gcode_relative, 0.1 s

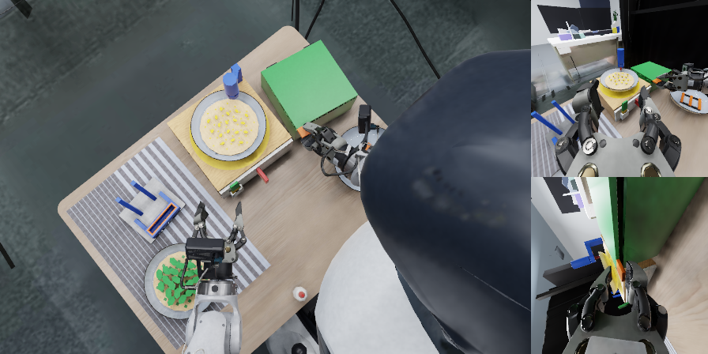R 361 -156 101, 92 7 -39, -39 7 -92, 23. L 330 122 232, 75 -67 0, -67 -75 0, 63. Camera 176 135 1134, 15 -13 -98, -65 -76 0

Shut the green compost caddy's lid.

T1 G91 G1 X0.1 Y0.1 Z-2.2 A0.0 B-0.7 C0.0 S21.7
T2 G91 G1 X0.0 Y0.0 Z0.0 A0.0 B0.0 C0.0 S63.8
